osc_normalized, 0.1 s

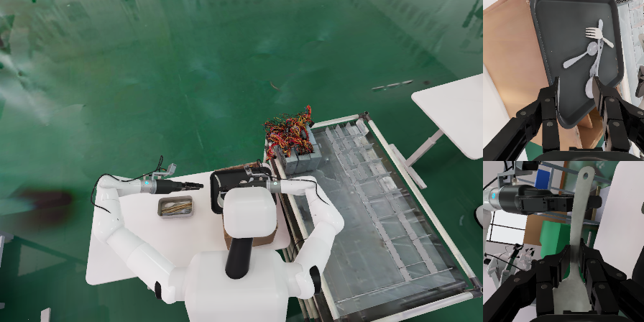R 440 79 437, 7 98 -16, 25 -17 -95, 9. L 477 188 396, 25 -78 -58, -16 -62 77, 35. Camera -107 -27 1581, 52 0 -85, -3 -100 -2

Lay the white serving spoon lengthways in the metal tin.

[-0.005, 0.000, -0.012, -0.006, 0.001, 0.001, 1.00, -0.013, -0.067, 0.074, -0.094, 0.054, 0.035, 0.28]
